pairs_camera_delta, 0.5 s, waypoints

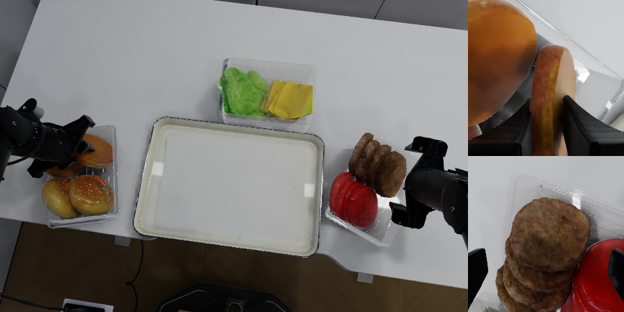R 313 41 667, 5 -8 100, -23 97 9, 100. L -302 -10 731, 15 11 98, 73 -68 -4, 20. Camera 755, 0 -31 -95

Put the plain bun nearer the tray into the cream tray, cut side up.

R: position x=+0 y=+0 z=+0 | L: position x=+2 y=-8 z=-24 rotation rx=-0.1 ry=+0.0 rz=-0.2 grip=-4
